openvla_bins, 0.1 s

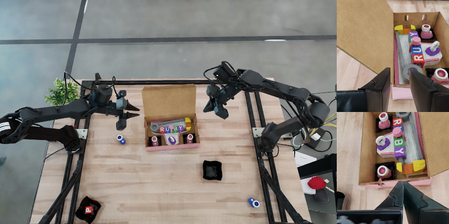R 170 -8 960, -61 56 56, -6 -73 68, 0. L -145 2 977, 86 14 50, 9 91 -41, 21. Camera 1041, 0 -43 -90

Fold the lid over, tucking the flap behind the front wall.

127 118 122 121 124 131 0 128 108 122 131 148 120 70
